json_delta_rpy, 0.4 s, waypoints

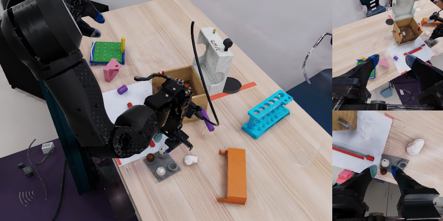R 210 -139 44, -12 10 -99, 32 -94 -13, 33. L 172 211 219, 74 -37 -57, -44 -90 0, 66. Camera -18 -644 771, 29 62 -73, 91 -43 0

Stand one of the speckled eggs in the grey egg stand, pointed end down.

{"right": {"position": {"x": 1.0, "y": -0.3, "z": -13.1}, "rotation": {"roll": 0.6, "pitch": 0.5, "yaw": -0.6}, "grip": 0.36}, "left": {"position": {"x": 0.0, "y": 0.1, "z": 0.1}, "rotation": {"roll": 0.0, "pitch": 0.1, "yaw": 0.0}, "grip": 0.71}}
